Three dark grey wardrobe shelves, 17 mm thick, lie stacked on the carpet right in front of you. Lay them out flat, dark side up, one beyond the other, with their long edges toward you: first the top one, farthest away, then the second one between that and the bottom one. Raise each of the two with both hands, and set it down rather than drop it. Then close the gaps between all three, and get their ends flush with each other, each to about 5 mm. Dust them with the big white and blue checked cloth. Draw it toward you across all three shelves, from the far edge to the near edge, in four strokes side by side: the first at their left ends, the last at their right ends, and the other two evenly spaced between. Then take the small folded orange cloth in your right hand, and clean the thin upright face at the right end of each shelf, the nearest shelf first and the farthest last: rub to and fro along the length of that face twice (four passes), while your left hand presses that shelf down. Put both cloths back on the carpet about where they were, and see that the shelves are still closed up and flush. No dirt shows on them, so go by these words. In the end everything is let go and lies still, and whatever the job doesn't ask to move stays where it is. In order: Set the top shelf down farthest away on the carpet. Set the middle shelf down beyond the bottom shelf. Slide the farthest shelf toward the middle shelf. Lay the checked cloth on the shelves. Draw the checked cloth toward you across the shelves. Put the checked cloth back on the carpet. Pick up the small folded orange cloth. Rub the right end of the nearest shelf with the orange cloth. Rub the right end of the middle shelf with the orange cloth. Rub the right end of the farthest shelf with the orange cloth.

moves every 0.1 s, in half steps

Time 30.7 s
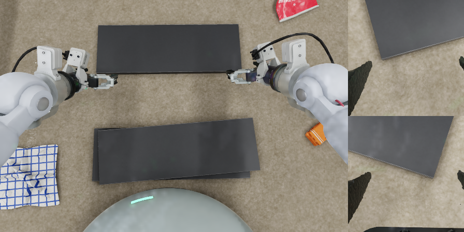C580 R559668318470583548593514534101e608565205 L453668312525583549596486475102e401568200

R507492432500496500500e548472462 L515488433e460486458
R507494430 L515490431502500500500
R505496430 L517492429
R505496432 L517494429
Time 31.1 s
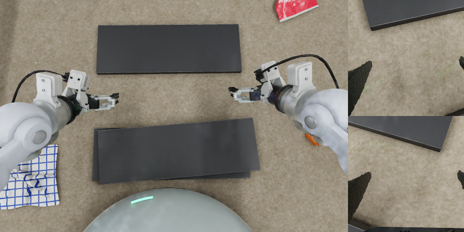C580 R560667306469583547592514536101e616561198 L455668299525583550596486475102e395566192

R506496434 L510492435
R507496432500498500500e535468467 L511492431e471482463
R507496432e535466471 L513492431500498500500e471480467
R507498430498496500500 L515494429
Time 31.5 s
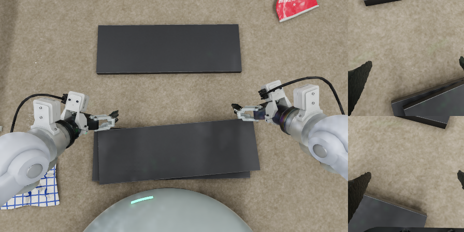C580 R561666291469583547592514536101e623555190 L455666283524583550596487477102e389562182

R505498428 L517494427
R509498431 L511496429
R507496430500498500500 L513496429500498498500
R505496430 L513494427
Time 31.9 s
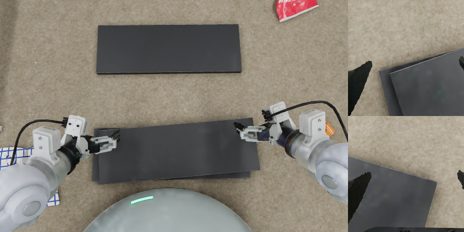C580 R562665277468583546592514537101e627549183 L457666269523583550597486478102e385559174

R507498432500496500500 L513496427
R507498432 L511494433
R508498438 L510496437
R505498446 L509496447
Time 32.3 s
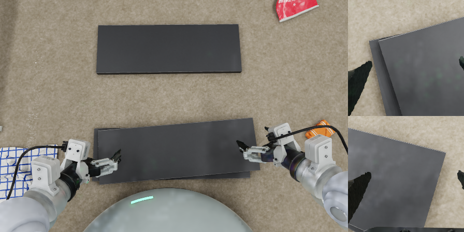C580 R563665265467583546591514539101e631543178 L459665256524583550596486478102e383556168

R504496458 L508496457500498500500e499494472
R502498476e504492484 L504498476e502500480
R502498482e501496486 L504498482
R502498482 L502496484
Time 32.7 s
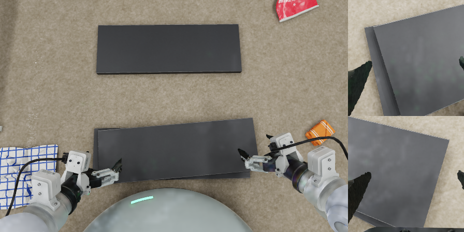C580 R564664260468583546591514538101e632541176 L459665250523583550597486479102e382555164

R502498478 L502498478
R504498482500498498500 L504498482
R503498486 L504498484
R503500488 L504500484
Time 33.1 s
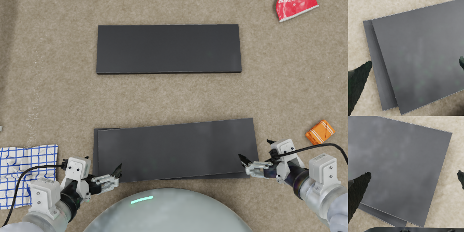C580 R564664256467583546591514539101e633539174 L460664246523583551597486479102e381554162

R503500486 L504500484
R501500486 L501500486
R501500490 L501500492
R500500496
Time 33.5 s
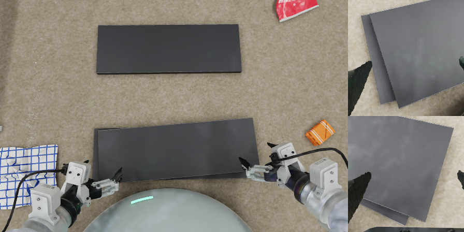C580 R564664255468583546591514539101e633538174 L460664244523583550597486479102e381553162

hold
hold
R502520498 L500518498
R500538498 L500538498
R498550498 L500550498
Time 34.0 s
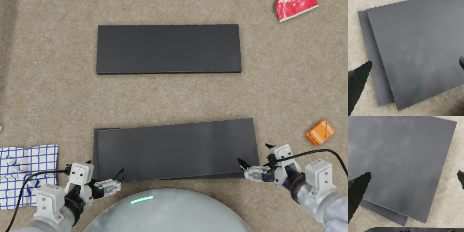C580 R564669254468583546591514539101e632541173 L460669244523583551597486478102e383555162

R498548502 L498550500
R500542502 L498544500
R500534502 L498538498
R498526502 L500526502
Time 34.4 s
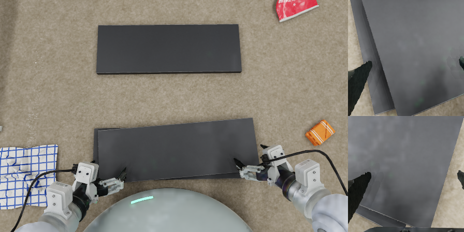C580 R564677254468583546591514539101e628547173 L460677244523583551597486479102e386559162

R496518502 L502520502
R490510501 L508512503
R488506503500498502500 L512508501
R486504503 L514504503500500498500
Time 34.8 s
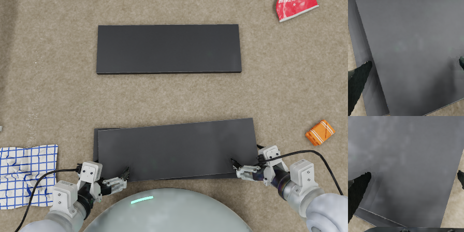C580 R562679254467583545591515540101e627549173 L462679244523583551597486479102e388561163

R488502503500500502500 L512502503500500496500
R484500500500500504500 L514500503
R480498500 L520498502500500496500
R474496499499500506500 L528496503
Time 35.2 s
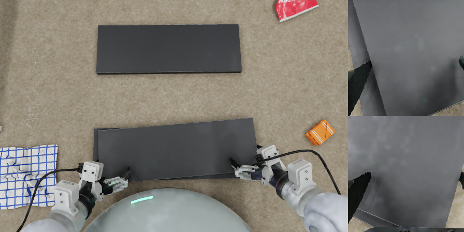C580 R561679254467583545591515539101e626550173 L463679244523583551597486479102e388562163

R466492497499498508500 L534494503501500492500
R460476496499498508500 L540476502501502490500
R456460496499498508500e503492488 L546460500501502490500
R456444502501498510500e509484489 L546442504501502492500e497494486
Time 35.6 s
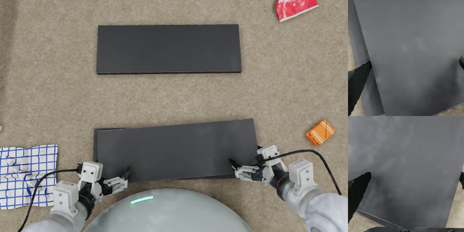C580 R561676253468584544591515538101e627549172 L463677244522583551597486481102e388561162

R457438506503498510500 L545434512501504490500e495492487
R454436516503496510500 L542430526503504488500
R451436525501496510500 L539432536503504490500
R450446539501498508500 L539442550503506490500
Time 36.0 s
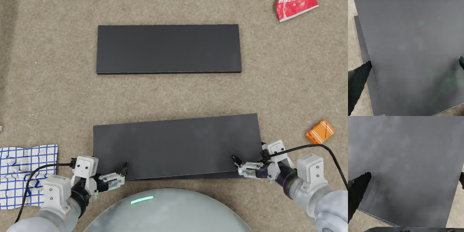C580 R560668257468584544591515538101e629545173 L462668249522584550597486480102e386559162

R449454551503500508500 L538452560503506488500
R444468557503500510500 L536468566503506488500
R442478561503500512500 L534480568503506490500
R444484561503500512500 L536486568501506490500
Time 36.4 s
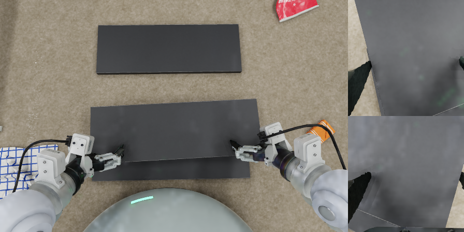C580 R558665268469584546592514536101e627549176 L460665262523583550597487478102e386560168

R446486561503500512500 L538488566501506488500
R444492559503500512500 L538494566501506488500
R442498557501498510500 L538500562501506488500
R442504555501498510500 L538504562501506488500
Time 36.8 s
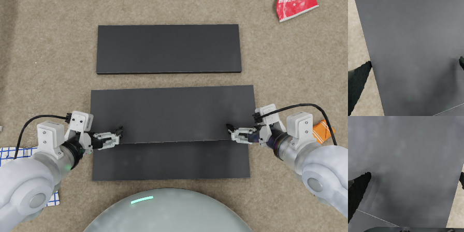C580 R557667279470583547593514534101e622556181 L458667275525583550596486477102e389563176

R440506557501498512500 L538506562501508490500
R442508555501498512500 L540510560501508490500
R442508555501500510500 L543512558501508490500
R444514541501498510500 L544516542499506490500
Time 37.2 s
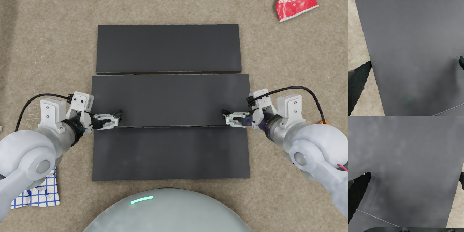C580 R555672290471583547594515532101e616562188 L456671288525583550596486475102e393566184

R445520531503496510500 L545520529499506490500
R448526513503496510500 L549528511499506490500
R449526505501496510500 L552528503501506488500
R452518501501496510500 L552520499501504488500
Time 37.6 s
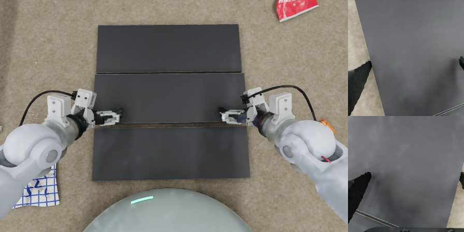C580 R554679292471583547594515532101e612566191 L456679290526583549596485475102e397569188

R451508503501496510500 L552510499501504490500
R453504504501496510500 L552502503501506490500
R455502504503496510500 L548502503501506490500
R464500503503496508500 L540498504503504492500
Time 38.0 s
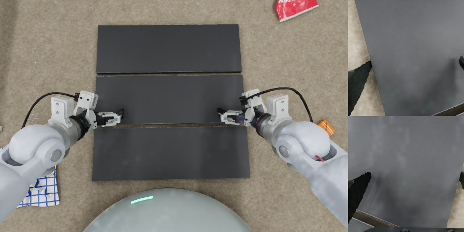C580 R554683292470583547594515531101e610567191 L456683290526583549596485474102e399570188

R472498501501496506500 L532498499503504494500
R474496501501496506500 L530496499501504494500
R476496496502496504500 L529496493501504494500
R479498488 L527496487501504494500
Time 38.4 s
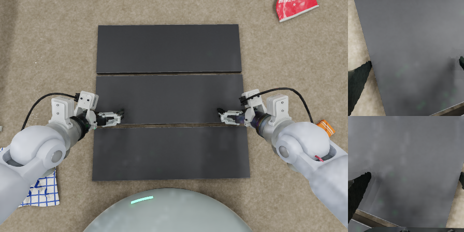C580 R554683293470582548593515532101e610567192 L456683290526583550595485474102e399570188

R479498486 L525498486501504494500
R479498484 L528498485498504496500
R478498482 L528498481
R478498482 L528498481498504496500
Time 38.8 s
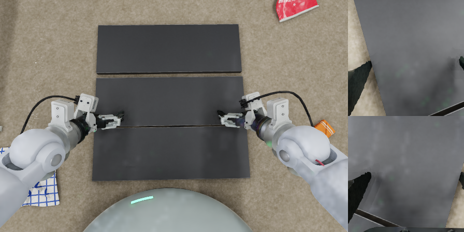C580 R554683291470582548593515533101e611567190 L456683288526583550595485473102e398570187

R479498486 L527496487499504494500
R479496490 L527496489501502494500
R479496492 L527498491
R478498494 L527498493
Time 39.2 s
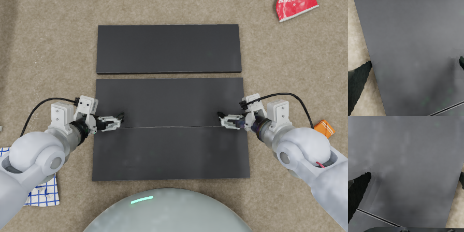C580 R554683290470582548593515533101e611567190 L456683287527582550595485473102e398569186

R478498494 L527498493498504496500
R478496494 L527498493498504496500
R478498494 L527498493498504496500
R478498496 L527496495499502494500
R478498496 L527496495499502494500
R478498496 L527498495499502494500
R478498496 L527498495498504496500
R478498496 L527496493498504496500
R478498496 L527498493499502494500
R478498496 L527498495
R478498496 L527498495
R494498495498498502500 L511498493498504498500
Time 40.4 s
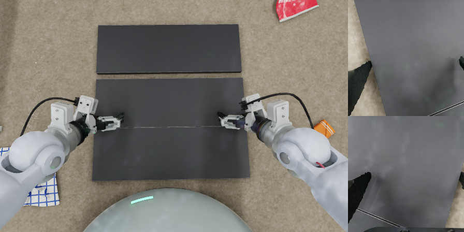C580 R554683290470582548593515533101e612566190 L456683287527582550595485473102e397569186

R508500497498498500500 L497500494500504500500
R516488498500498498500 L488490495500502502500
R524478500500500496500 L480480496
R523466516 L478464516
